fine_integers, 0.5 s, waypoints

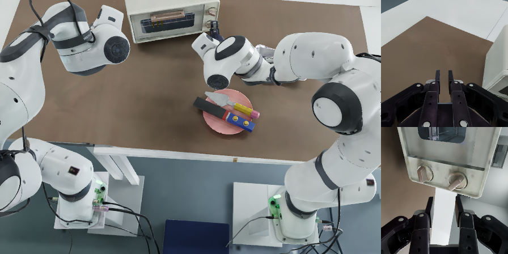R 605 -55 150, 93 4 -36, 35 11 93, 31. L 479 367 257, 67 47 -58, 57 -82 1, 15. Camera -223 -1 1111, 38 1 -92, 7 -100 2
60509,-5534,14997,13636,15653,9778,3149,47886,36741,25724,-24498,-7776,-12730,1550

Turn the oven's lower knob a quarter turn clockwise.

59053,-6760,15217,13591,15859,9352,3148,47886,36725,25729,-24497,-7765,-12729,1582
